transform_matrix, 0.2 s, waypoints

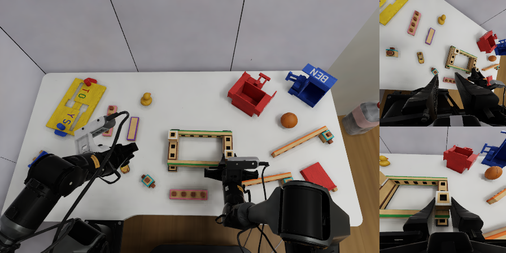R 239 -94 67, 86 -4 -51, -4 -100 0, 31. L 194 208 242, 40 -23 -89, 32 -87 37, 38. Camera 12 8 854, 40 3 -92, 0 -100 -4
right matrix: 0.508 -0.042 0.861 0.239 -0.020 -0.999 -0.037 -0.094 0.861 0.002 -0.508 0.067; gripper: 0.031
left matrix: 0.858 0.322 0.401 0.194 0.434 -0.872 -0.228 0.208 0.277 0.369 -0.887 0.242; gripper: 0.038

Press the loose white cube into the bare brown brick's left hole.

right gripper: 0.000
